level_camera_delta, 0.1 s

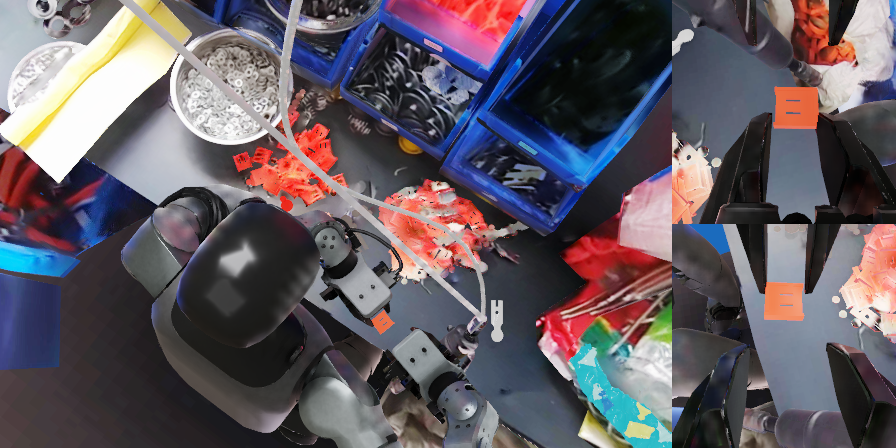R 97 1210 11, -44 71 54, 77 0 64, 42. L 59 1223 54, 47 64 -61, -78 -2 -63, 25. Camera 1324, 0 99 15, 100 0 0

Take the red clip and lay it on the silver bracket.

R499501500500500500500 L500500500500500500493
